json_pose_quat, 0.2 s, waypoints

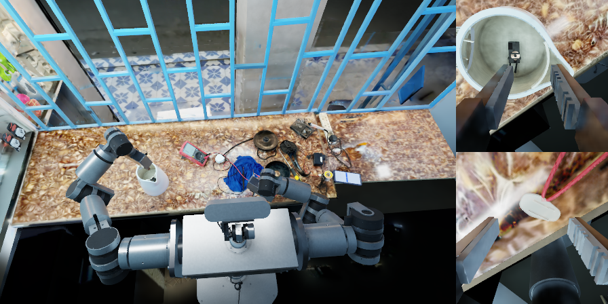R 296 -141 31, -5 7 -100, -60 -80 -3, 49. L 424 413 235, -2 -13 -99, -57 -81 12, 27. Camera -110 17 1332, 47 -1 -88, -6 -100 -2
{"right": {"position": [0.296, -0.141, 0.031], "rotation": [0.027, -0.948, 0.315, 0.034], "gripper": 0.049}, "left": {"position": [0.424, 0.413, 0.235], "rotation": [0.065, 0.952, -0.299, 0.008], "gripper": 0.027}}

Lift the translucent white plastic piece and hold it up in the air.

{"right": {"position": [0.297, -0.147, 0.027], "rotation": [0.005, -0.943, 0.332, 0.003], "gripper": 0.048}, "left": {"position": [0.423, 0.413, 0.235], "rotation": [0.066, 0.952, -0.298, 0.009], "gripper": 0.026}}
